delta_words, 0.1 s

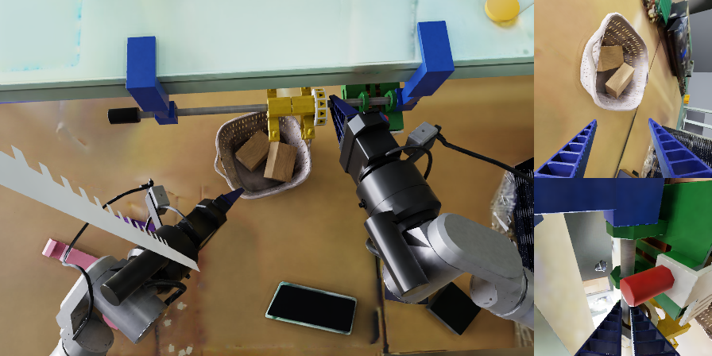R 107 590 270, -27 33 91, 3 94 -33, 12. L -69 763 144, 47 60 65, 48 -79 38, 66. Camera 924, 0 97 24, 100 0 0

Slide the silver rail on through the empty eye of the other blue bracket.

R right 20 down 2 away 2 tipaway 0 close 12 L right 0 close 1
